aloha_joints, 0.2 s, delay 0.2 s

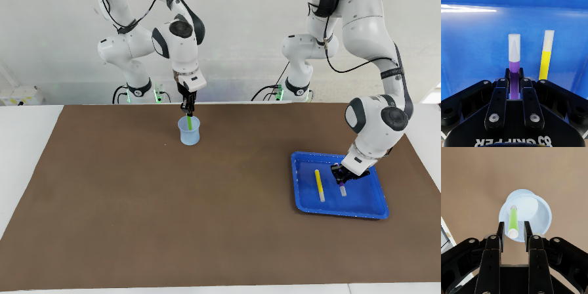R joints 22 -19 17 -140 7 122 -41, 330 -124 150, 0 0 -100, 97 -23 0, 28. L joints -7 16 5 -111 -2 127 7, 609 432 65, -2 0 -100, -7 -100 1, 15. Camera 1050 -31 878, -59 2 -80, 3 100 1
[-0.124, 0.286, 0.083, -1.931, -0.036, 2.211, 0.116, 0.17, 0.386, -0.339, 0.302, -2.448, 0.120, 2.137, -0.711, 0.32]

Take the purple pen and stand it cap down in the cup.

[-0.147, 0.246, 0.076, -1.847, -0.180, 1.936, -0.172, 0.00, 0.392, -0.330, 0.284, -2.320, 0.182, 2.096, -0.716, 0.68]
